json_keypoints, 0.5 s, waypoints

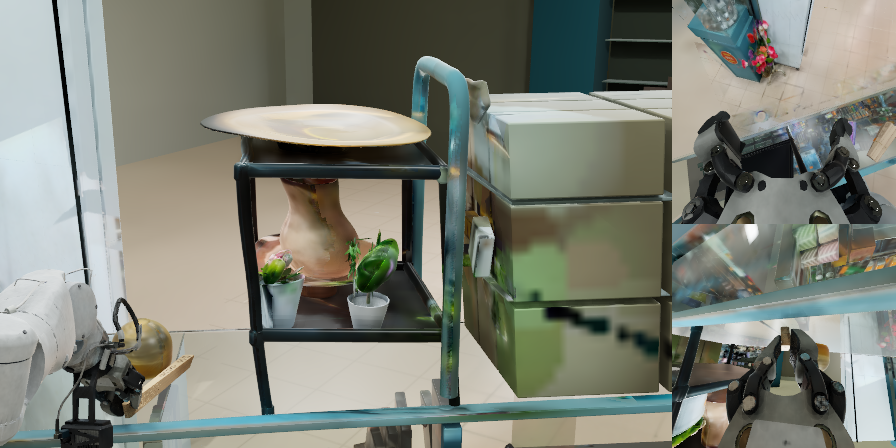R 262 -535 27, 49 -29 -82, 36 93 -12, 12. L 555 329 422, 78 -24 -57, -30 -95 -1, 120. Camera -890 -759 622, 96 -7 -27, -8 -100 -1
{"right": {"points": [203.6, -499.7, 126.0, 256.4, -549.5, 29.2, 267.7, -520.3, 25.5]}, "left": {"points": [461.6, 358.1, 491.2, 534.3, 262.1, 421.9, 576.5, 395.8, 422.7]}}

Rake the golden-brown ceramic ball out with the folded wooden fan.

{"right": {"points": [190.4, -580.6, 115.5, 254.5, -608.4, 17.4, 259.5, -589.0, 17.2]}}
